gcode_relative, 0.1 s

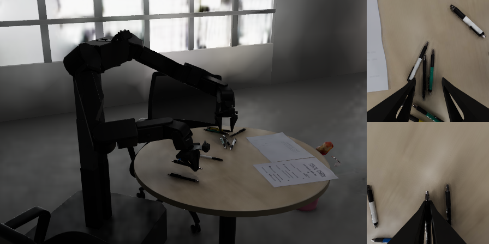R 515 -218 40, 35 9 -93, -16 -97 -16, 9. L 543 171 71, 13 -34 -93, -86 -51 6, 53. Camera 993 -1665 797, -32 88 -34, 94 34 0

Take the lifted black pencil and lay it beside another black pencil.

T1 G91 G1 X0.1 Y-2.7 Z-3.4 A-2.0 B0.3 C0.7 S3.6
T2 G91 G1 X0.5 Y1.4 Z-5.6 A0.4 B-1.3 C-1.7 S54.4
